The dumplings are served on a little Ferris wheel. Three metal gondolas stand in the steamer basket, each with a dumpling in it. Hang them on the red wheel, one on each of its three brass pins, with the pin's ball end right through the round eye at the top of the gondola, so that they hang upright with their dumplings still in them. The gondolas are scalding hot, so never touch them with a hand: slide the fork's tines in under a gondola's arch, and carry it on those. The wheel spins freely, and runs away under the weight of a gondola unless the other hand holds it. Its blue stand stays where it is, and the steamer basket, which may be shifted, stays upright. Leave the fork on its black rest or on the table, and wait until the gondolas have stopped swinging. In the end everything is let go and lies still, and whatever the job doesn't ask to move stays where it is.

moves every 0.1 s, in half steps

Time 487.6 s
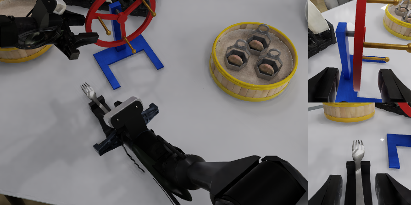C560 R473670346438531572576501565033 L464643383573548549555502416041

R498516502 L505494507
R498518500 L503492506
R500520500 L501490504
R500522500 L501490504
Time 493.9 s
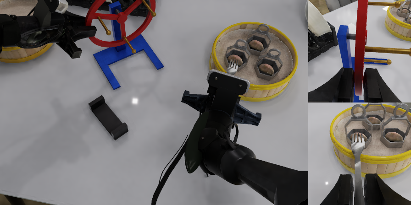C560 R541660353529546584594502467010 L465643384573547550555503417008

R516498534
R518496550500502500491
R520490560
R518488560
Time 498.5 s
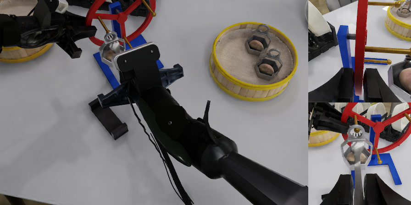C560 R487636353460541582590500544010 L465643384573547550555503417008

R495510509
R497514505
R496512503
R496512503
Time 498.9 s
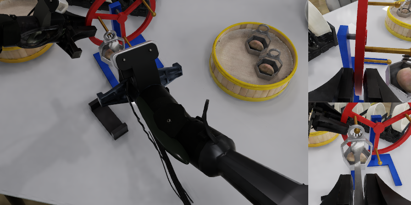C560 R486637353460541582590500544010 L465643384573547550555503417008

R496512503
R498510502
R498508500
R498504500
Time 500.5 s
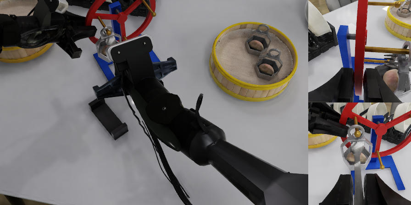C560 R484638358460543581590500544010 L465643384573547550555503417008

hold
hold
hold
hold
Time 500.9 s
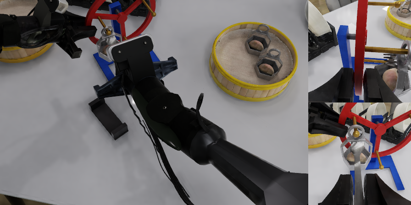C560 R485638358460543581590500544010 L465643384573547550555503417008

hold
hold
hold
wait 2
R495500505500502502491
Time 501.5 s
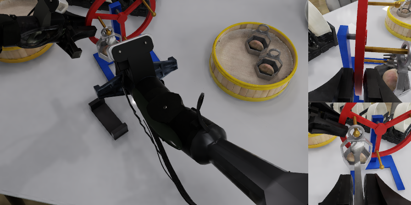C560 R484638358460543581590500544010 L465643384573547550555503417008

R489502510503504504491
R490510512503504504491
R493522509
R498526502
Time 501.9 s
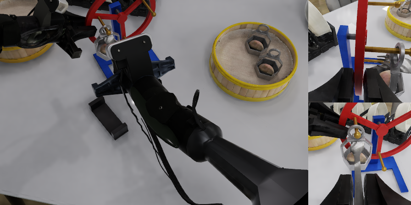C560 R483639359460542581590503543010 L465643384573547550555503417008

R503524495
R516520473
R525520455501506496491
R554516445502512498491
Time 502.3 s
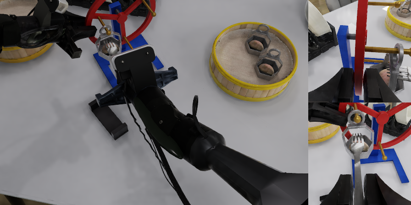C560 R485643356460543581590503543010 L465643384573547550555503417008

R576510443504520499491
R607516463504534499491
R628522479504542499491
R644528491504548497491
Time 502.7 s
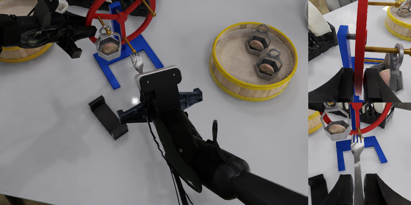C560 R500645347471544585595503531010 L465643384573547550555503417008

R655532495502552500491
R657534495502554498491
R657536493500554498491
R655536493499552496491
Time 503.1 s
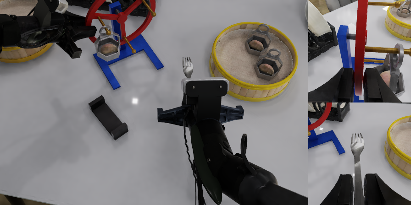C560 R524650345494546589600505504010 L465643384573547550555503417008

R655538492499552494491
R652538488501550494491
R650538486501548492491
R635538495501544492491
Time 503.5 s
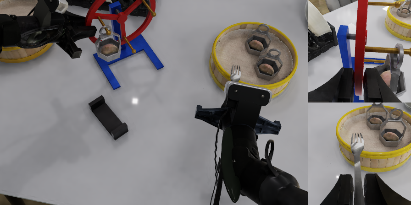C560 R544654344514547587598506481010 L465643384573547550555503417008

R620536505501538492491
R587536514500526490491
R559536517498514490491
R533524515500506490491
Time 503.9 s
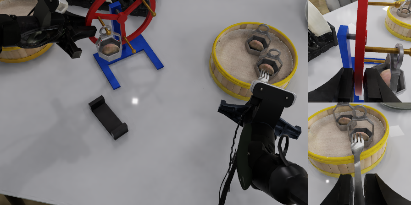C560 R558658345527549583594506466010 L465643384573547550555503417008

R518514509502502489491
R511514504500502490491
R511514502500502490491
R512512502500502490491
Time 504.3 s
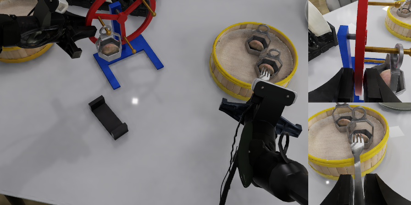C560 R559658346528548583594506465010 L465643384573547550555503417008

R512512500500502490491
R510508500501502492491
R510504498501502494491
R506502497
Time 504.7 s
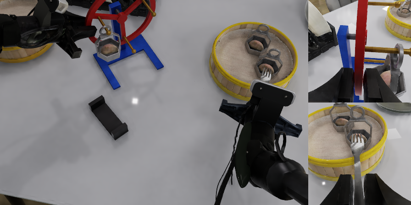C560 R560659347529547583594503465010 L465643384573547550555503417008

R504502497
R502502498
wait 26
R503500508
R506502515
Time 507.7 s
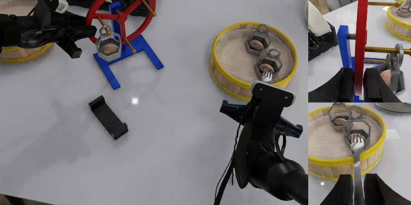C560 R561660347530547583594502465010 L465643384573547550555503417008

R514500536
R517498554
R516490560
R515484558
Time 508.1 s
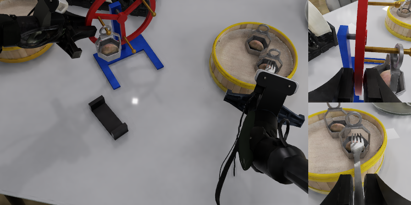C560 R563660353531547583593503463010 L465643384573547550555503417008

R510472537
R503462520
R499444506
R499424504
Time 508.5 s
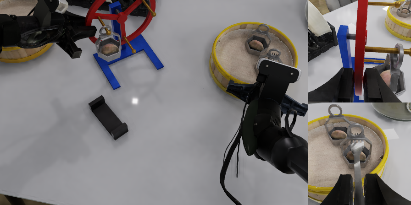C560 R565657357531548582593501464010 L465643384573547550555503417008

R494404503504496499491
R492396503504494499491
R464410502504478499491
R436428502504464501491
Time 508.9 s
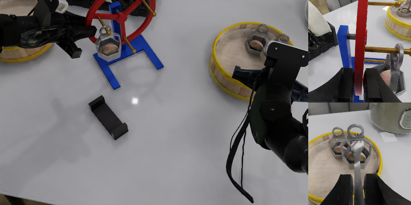C560 R565644357532547582593500464010 L465643384573547550555503417008

R407454503506450501491
R391472505506444501491
R381486503504440501491
R380494499502440502491
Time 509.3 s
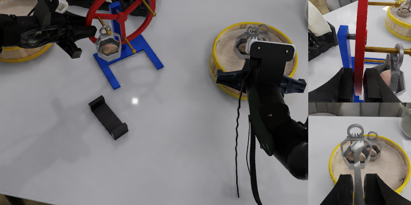C560 R550640358508545589600500491010 L465643384573547550555503417008

R390494497503444504491
R400492498502450502491
R413490502502456502491
R426490506502462500491
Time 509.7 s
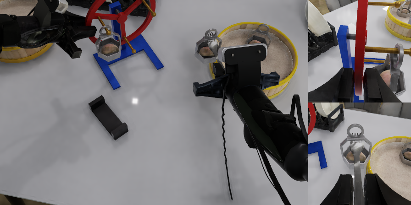C560 R535642357482546587598501520010 L465643384573547550555503417008

R431484513503466504491
R434476517507468503491
R433468523507470505491
R429464527507468507491
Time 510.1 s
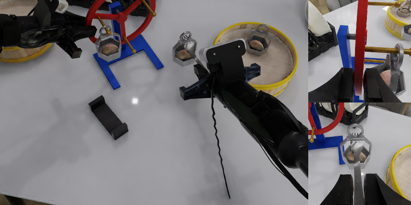C560 R525643359467548582593499538010 L465643384573547550555503417008

R428460534508472509491
R430462533508476509491
R448466529505488507491
R465468524505496507491
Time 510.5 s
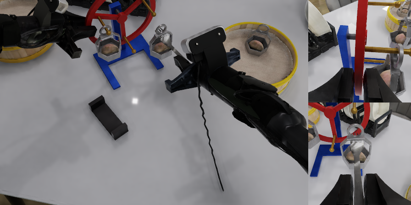C560 R515642364455546577586499551010 L465643384573547550555503417008

R482468517503502508491
R496468513505506507491
R502468510503508508491
R504468510505508507491
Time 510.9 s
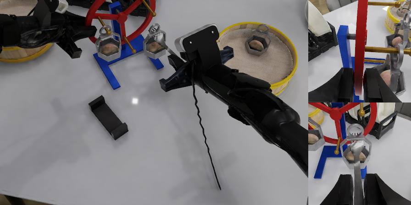C560 R512642364454546576585499552010 L465643384573547550555503417008

R506468509505508507491
R508468509505508507491
R507472507503506506491
R505478505503504504491
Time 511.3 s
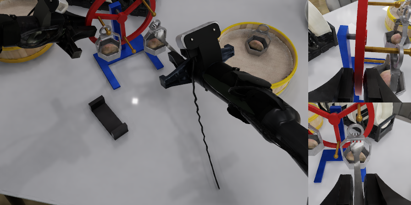C560 R512640365454544577586501551010 L465643384573547550555503417008

R504482501
R502490500
R502496500
hold
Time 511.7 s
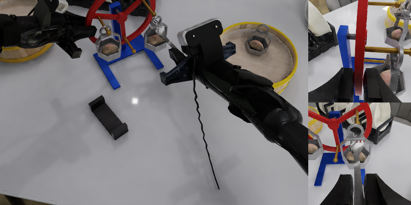C560 R513638366454543578587502550010 L465643384573547550555503417008

hold
hold
R501500506
R502498512
R502500512
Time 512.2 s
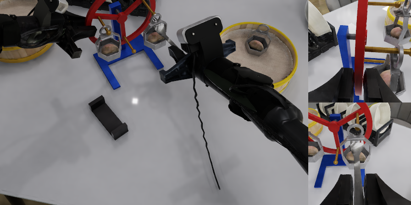C560 R512637366454542578586501550010 L465643384573547550555503417008

R502506512
R504512510
R503514508
R505514505
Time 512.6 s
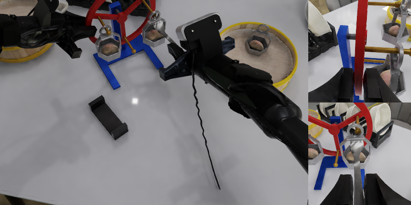C560 R512636367454542578586501550010 L465643384573547550555503417008

R505514503
R505512503
R505512503
R505510503
R505506503
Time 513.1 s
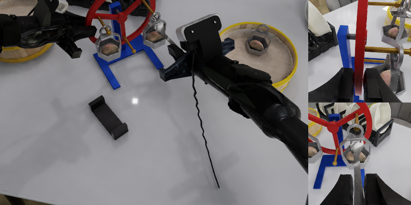C560 R512638368454543578586501550010 L465643384573547550555503417008

R504504501
hold
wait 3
R496498503
R495498507
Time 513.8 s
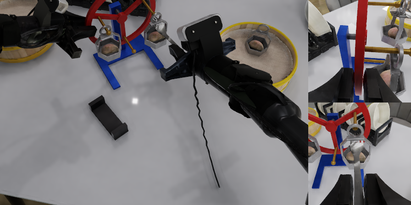C560 R513638368454543578587501550010 L465643384573547550555503417008

R492498513
R490498516
R488498516
R488498516
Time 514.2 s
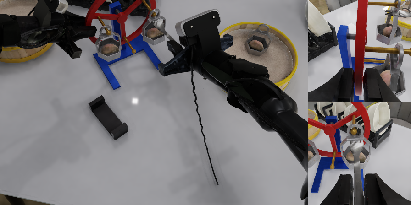C560 R512638371454542578587502550010 L465643384573547550555503417008

R491498509
R494498503
R496498501
R496498501
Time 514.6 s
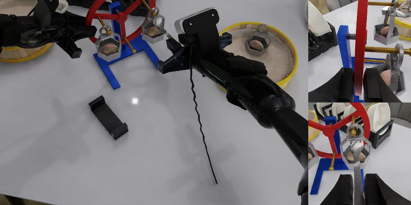C560 R512638372454543578587503550010 L465643384573547550555503417008

hold
R498496500
hold
hold
hold
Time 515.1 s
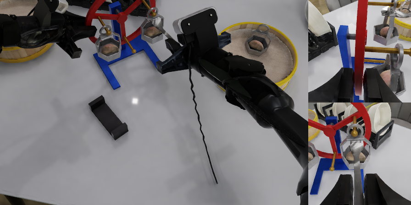C560 R511638372454543578586502550010 L465643384573547550555503417008

hold
hold
hold
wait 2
R494502503502504500491
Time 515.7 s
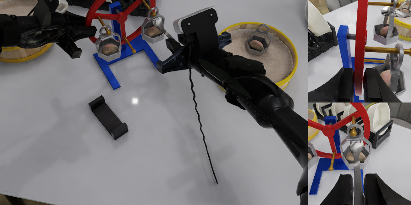C560 R511638372455543578587501550010 L465643384573547550555503417008

R487504508504504501491
R487510508504504501491
R489520510504504501491
R494526503
